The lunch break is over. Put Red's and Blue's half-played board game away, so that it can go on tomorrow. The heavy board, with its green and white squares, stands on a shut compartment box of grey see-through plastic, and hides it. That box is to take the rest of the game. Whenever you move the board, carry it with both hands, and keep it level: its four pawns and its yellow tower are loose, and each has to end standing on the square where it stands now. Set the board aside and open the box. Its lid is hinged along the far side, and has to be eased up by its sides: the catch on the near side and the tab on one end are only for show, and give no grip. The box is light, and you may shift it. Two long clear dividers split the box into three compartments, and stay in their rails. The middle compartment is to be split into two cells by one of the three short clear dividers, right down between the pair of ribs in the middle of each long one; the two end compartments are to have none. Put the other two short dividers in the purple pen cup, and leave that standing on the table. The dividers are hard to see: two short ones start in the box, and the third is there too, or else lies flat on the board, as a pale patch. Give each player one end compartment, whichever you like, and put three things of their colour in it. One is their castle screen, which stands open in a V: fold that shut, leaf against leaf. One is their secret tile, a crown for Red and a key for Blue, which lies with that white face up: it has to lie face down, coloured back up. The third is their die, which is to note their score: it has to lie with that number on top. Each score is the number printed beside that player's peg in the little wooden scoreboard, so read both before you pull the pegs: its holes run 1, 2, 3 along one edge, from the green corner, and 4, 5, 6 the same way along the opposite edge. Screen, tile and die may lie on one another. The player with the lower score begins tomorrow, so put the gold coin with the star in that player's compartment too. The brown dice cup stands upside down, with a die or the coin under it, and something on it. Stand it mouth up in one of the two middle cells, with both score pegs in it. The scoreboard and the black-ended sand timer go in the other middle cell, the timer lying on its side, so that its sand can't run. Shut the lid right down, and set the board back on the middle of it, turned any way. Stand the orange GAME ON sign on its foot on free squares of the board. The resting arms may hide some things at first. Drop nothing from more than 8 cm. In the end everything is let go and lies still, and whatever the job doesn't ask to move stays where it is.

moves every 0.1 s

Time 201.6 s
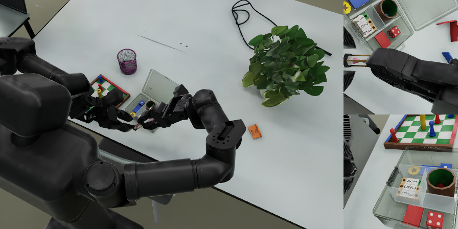C559 R471781408433573513565567463021e532699334 L461780406561578515524499403030e352722439

L506510500
L506511501
L505509501
L504507501
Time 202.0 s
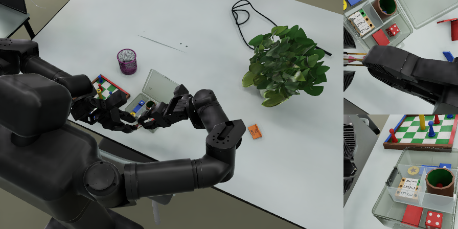C559 R471781408433573514565567463021e532699335 L464783406561578515524499403030e354724438

L504507500
L504506500
L503506500
L503506501
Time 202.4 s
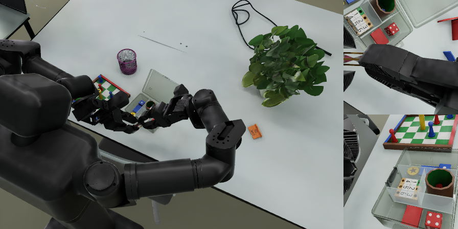C559 R471781408433573514565567463021e532699335 L465785406561578515524500403030e355725438

L502505500
L500503500
hold
hold
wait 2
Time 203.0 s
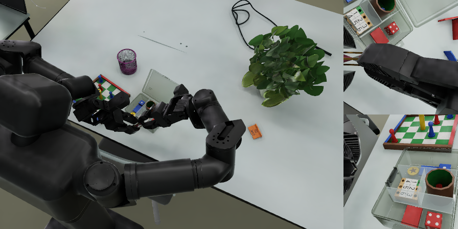C559 R471781408433573514565567464021e532699335 L466786406561578515524499403030e356725438

L499501500500500500483
L500501500500500500483
L500500499500500500487
L500500499500500500492
